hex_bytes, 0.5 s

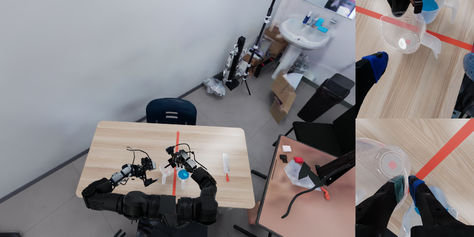R -30 1244 435, -30 95 10, 77 18 61, 4. L -126 1154 352, 68 71 19, 26 0 -96, 90. Camera 1354, 1 84 54, 100 -1 0

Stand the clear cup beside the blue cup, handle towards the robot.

77F7448B18477D3707FFF800800800800800800011
